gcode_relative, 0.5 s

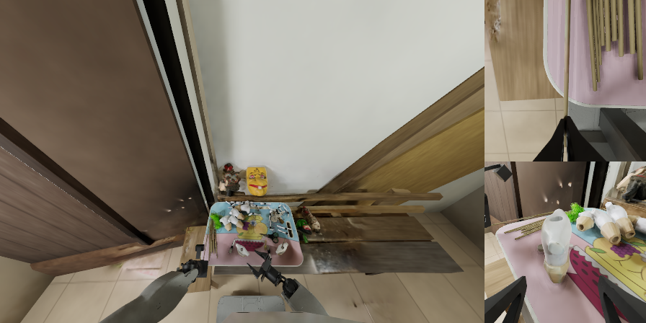R 319 6 63, 59 79 -16, 80 -60 0, 69. L 286 285 27, 22 0 -97, 1 -100 1, 3. Base. Camera 156 60 957, 72 0 -70, 0 -100 0

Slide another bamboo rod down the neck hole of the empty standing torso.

T1 G91 G1 X0.0 Y0.0 Z0.0 A0.0 B0.0 C0.0 S70.4
T2 G91 G1 X-15.8 Y1.3 Z1.0 A-0.2 B-0.1 C-0.1 S0.0
